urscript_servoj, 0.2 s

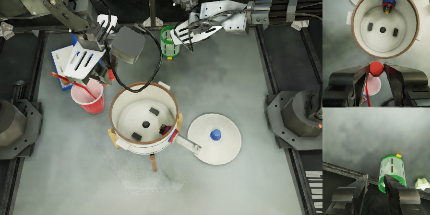R joints -23 5 17 -30 58 62, 242 -125 133, 46 4 -89, -32 94 -12, 25. L joints 0 -3 -9 -3 90 24, 2 92 299, -7 -23 -97, -93 36 -2, 22. Camera -317 -14 778, 44 -1 -90, -3 -100 0
servoj([-0.4042, 0.0897, 0.2951, -0.5321, 1.0097, 1.0752]) # right
rq_move(137) # right
servoj([0.0026, -0.0506, -0.1551, -0.0496, 1.5692, 0.4216]) # left
rq_move(150) # left

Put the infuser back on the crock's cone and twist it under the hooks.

servoj([-0.4940, 0.1452, 0.2288, -0.4768, 0.9309, 0.9814]) # right
rq_move(141) # right
servoj([-0.0834, 0.0110, -0.2249, 0.0098, 1.5156, 0.3010]) # left
rq_move(255) # left
